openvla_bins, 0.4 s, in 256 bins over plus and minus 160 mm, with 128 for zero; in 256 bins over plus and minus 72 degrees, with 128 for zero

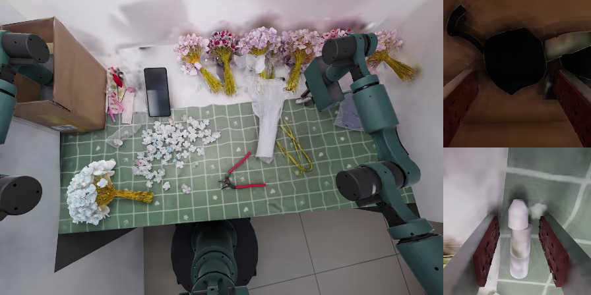R 315 -180 710, -5 19 98, 26 95 -18, 28. L -474 -164 659, -5 14 99, -10 -99 13, 52. Camera 661, 4 -20 -98

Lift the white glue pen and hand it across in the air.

128 128 128 128 128 128 36 128 128 128 128 128 128 152
